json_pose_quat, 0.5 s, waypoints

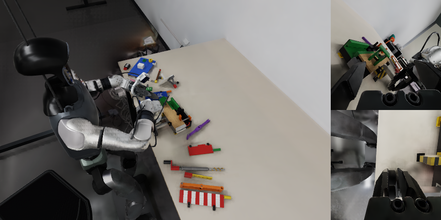R 279 -24 29, -3 28 -96, 100 7 -1, 14. L 334 87 97, 54 -84 4, -56 -32 76, 82. Camera 117 -545 792, 26 58 -77, 92 -40 0
{"right": {"position": [0.279, -0.024, 0.029], "rotation": [0.108, -0.676, -0.724, -0.091], "gripper": 0.014}, "left": {"position": [0.334, 0.087, 0.097], "rotation": [0.580, 0.691, -0.046, 0.429], "gripper": 0.082}}

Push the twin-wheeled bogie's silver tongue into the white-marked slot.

{"right": {"position": [0.299, -0.022, 0.030], "rotation": [0.105, -0.670, -0.729, -0.093], "gripper": 0.000}, "left": {"rotation": [0.579, 0.691, -0.046, 0.430]}}
